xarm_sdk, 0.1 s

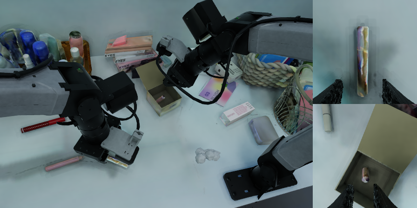R 292 -199 113, 26 41 -87, 76 -64 -8, 23. L 140 -5 36, -12 -15 -98, -83 56 2, 44. Camera -86 -8 574, 53 -24 -81, -23 -96 13
right.set_servo_cartesian([291.6, -199.1, 112.7, -175.0, -28.9, 47.6])
right.set_gripper_position(212)
left.set_servo_cartesian([139.9, -4.8, 36.0, 178.9, -11.1, -124.1])
left.set_gripper_position(397)

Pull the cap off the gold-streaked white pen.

right.set_servo_cartesian([286.3, -196.0, 111.4, -173.8, -29.5, 46.6])
right.set_gripper_position(302)
left.set_servo_cartesian([137.0, -7.6, 14.5, 179.0, -11.1, -124.1])
left.set_gripper_position(366)
